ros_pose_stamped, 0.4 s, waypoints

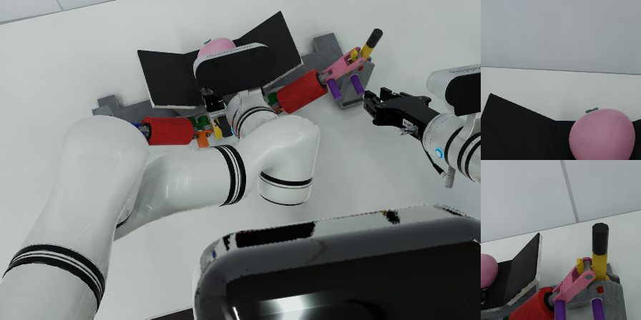R 364 -224 140, 77 21 -60, 7 -96 -25, 21. L 458 -17 102, 72 5 -70, 7 -100 0, 39. Camera 16 71 922, 36 -9 -93, -24 -97 0
right_pose: {position: {x: 0.3643, y: -0.2236, z: 0.1405}, orientation: {x: -0.895, y: 0.023, z: -0.425, w: 0.131}}
right_gripper: {position: 0.0207}
left_pose: {position: {x: 0.4582, y: -0.0173, z: 0.1023}, orientation: {x: -0.920, y: -0.032, z: -0.390, w: 0.014}}
left_gripper: {position: 0.0387}

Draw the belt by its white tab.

right_pose: {position: {x: 0.3643, y: -0.2238, z: 0.1404}, orientation: {x: -0.896, y: 0.023, z: -0.425, w: 0.131}}
right_gripper: {position: 0.0213}
left_pose: {position: {x: 0.4581, y: -0.0178, z: 0.1024}, orientation: {x: -0.920, y: -0.032, z: -0.390, w: 0.014}}
left_gripper: {position: 0.0180}
